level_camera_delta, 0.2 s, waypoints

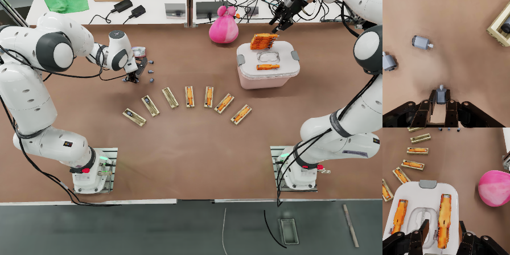R 423 755 866, -43 90 -2, -8 -2 100, 52. L -344 1038 741, 0 100 0, -33 0 -94, 18. Camera 1052, 0 93 38, 100 0 0

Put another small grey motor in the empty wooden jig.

R504485470498500501499 L500500500500500500499
